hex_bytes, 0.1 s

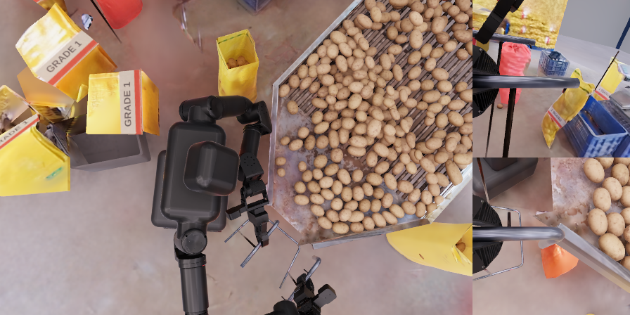R 277 1412 -256, 16 87 46, 74 21 -64, 17. L 110 1406 -116, 19 39 -90, -39 87 29, 15. Camera 1537, 0 99 17, 100 0 0

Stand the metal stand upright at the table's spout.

78F8028C48008077F4FFF7E48E38448057FB806FFF
